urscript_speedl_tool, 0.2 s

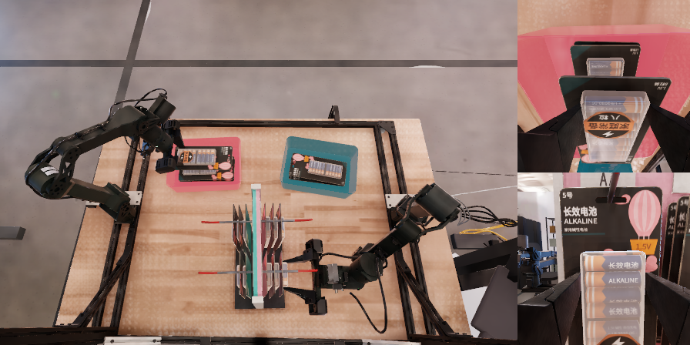R 58 805 97, -98 -22 1, 1 -1 100, 56. L -273 922 496, 35 94 1, -2 0 100, 56. Camera 1026, -1 91 42, 100 1 0

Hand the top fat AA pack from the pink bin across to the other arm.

speedl(in_tool([0.000, 0.000, 0.000, 0.00, 0.00, 0.00]), a=5) # right
rq_move(208) # right
speedl(in_tool([-0.010, 0.003, -0.017, 0.00, 0.00, 0.00]), a=5) # left
rq_move(207) # left
